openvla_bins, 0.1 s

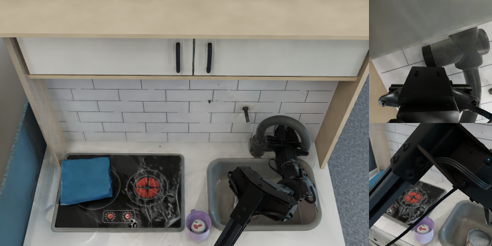R 225 19 1024, 1 -76 65, -95 -20 -23, 12. Camera 945, 0 -61 -79

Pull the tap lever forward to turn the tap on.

128 128 128 128 128 128 8
